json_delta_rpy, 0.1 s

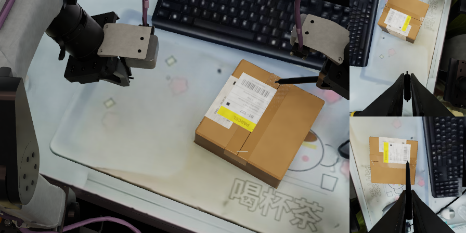R 345 -80 153, 7 32 -95, 99 -12 3, 9. L 248 212 154, 8 -46 -88, -98 -20 2, 13. Camera -107 -2 881, 40 15 -91, 34 -94 0

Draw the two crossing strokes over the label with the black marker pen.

{"right": {"position": {"x": -4.3, "y": 5.5, "z": -2.3}, "rotation": {"roll": 2.9, "pitch": -2.0, "yaw": 1.8}, "grip": 0.00}, "left": {"grip": 0.00}}
